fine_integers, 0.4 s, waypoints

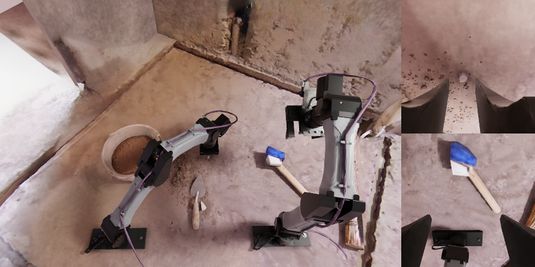R 272 -352 303, 44 0 -90, 0 -100 0, 87. L 352 -44 20, 27 1 -96, 0 -100 -2, 32. Camera -161 -7 965, 56 0 -83, -1 -100 -1
27230,-35194,30271,-30598,42,-7080,8700,35248,-4363,2025,-30964,70,-4341,3197

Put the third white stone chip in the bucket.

27235,-35191,30286,-30595,45,-7091,8700,35337,-4467,1152,-31072,63,-4533,3294
